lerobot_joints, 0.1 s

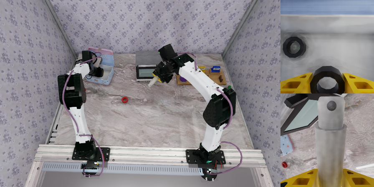R joints 31 107 103 -57 -8 69, 384 -51 198, 34 35 -87, -51 -71 -49, 24. L joints 7 124 92 -28 8 16, 528 345 52, 52 -7 -85, -19 -98 -3, 31. Camera -167 13 906, 53 4 -85, 3 -100 -2
{"right_j1.pos": 31.0, "right_j2.pos": 106.6, "right_j3.pos": 102.5, "right_j4.pos": -56.9, "right_j5.pos": -7.7, "right_j6.pos": 69.1, "right_grip.pos": 26, "left_j1.pos": 6.9, "left_j2.pos": 123.6, "left_j3.pos": 92.5, "left_j4.pos": -27.7, "left_j5.pos": 8.4, "left_j6.pos": 15.6, "left_grip.pos": 34}

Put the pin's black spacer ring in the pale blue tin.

{"right_j1.pos": 31.0, "right_j2.pos": 106.6, "right_j3.pos": 102.5, "right_j4.pos": -56.9, "right_j5.pos": -7.7, "right_j6.pos": 69.1, "right_grip.pos": 12, "left_j1.pos": 6.9, "left_j2.pos": 127.6, "left_j3.pos": 96.0, "left_j4.pos": -29.1, "left_j5.pos": 10.3, "left_j6.pos": 16.3, "left_grip.pos": 21}
